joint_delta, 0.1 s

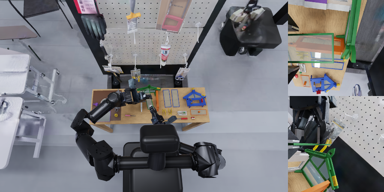R joints 3 -35 66 -114 -58 -39 -28, 338 -17 243, 92 37 -14, 13 -62 -77, 4. L joints -43 41 -60 -101 143 30 50, 411 12 245, 13 -62 -77, 12 -76 63, 61. Camera 63 48 1354, 32 -1 -95, -3 -100 0

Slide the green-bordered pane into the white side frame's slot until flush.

R500500500500500500500496 L500500500500500500500504
